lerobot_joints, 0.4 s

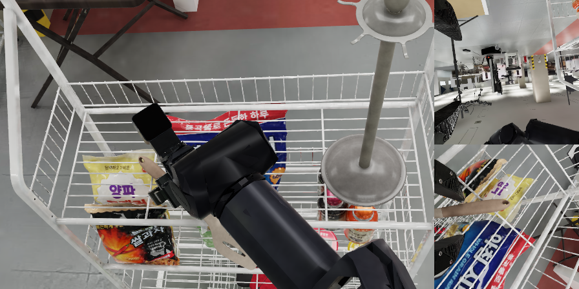R joints -51 -10 53 -68 -48 62 -8, 572 30 36, 41 33 -85, 63 -78 0, 56. L joints 26 6 4 -117 26 80 -70, 164 -15 110, 9 -100 -2, -11 -3 99, 94. Camera 146 -199 885, 51 15 -85, 6 -99 -14
{"right_j1.pos": -51.3, "right_j2.pos": -10.1, "right_j3.pos": 53.3, "right_j4.pos": -68.1, "right_j5.pos": -48.3, "right_j6.pos": 62.2, "right_j7.pos": -7.6, "right_grip.pos": 60, "left_j1.pos": 26.4, "left_j2.pos": 5.6, "left_j3.pos": 4.0, "left_j4.pos": -116.6, "left_j5.pos": 25.5, "left_j6.pos": 80.1, "left_j7.pos": -69.9, "left_grip.pos": 100}

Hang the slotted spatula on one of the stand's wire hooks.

{"right_j1.pos": -50.6, "right_j2.pos": -7.2, "right_j3.pos": 45.5, "right_j4.pos": -63.0, "right_j5.pos": -51.1, "right_j6.pos": 63.3, "right_j7.pos": -17.2, "right_grip.pos": 59, "left_j1.pos": 26.4, "left_j2.pos": 5.6, "left_j3.pos": 4.0, "left_j4.pos": -116.6, "left_j5.pos": 25.5, "left_j6.pos": 80.1, "left_j7.pos": -69.9, "left_grip.pos": 100}
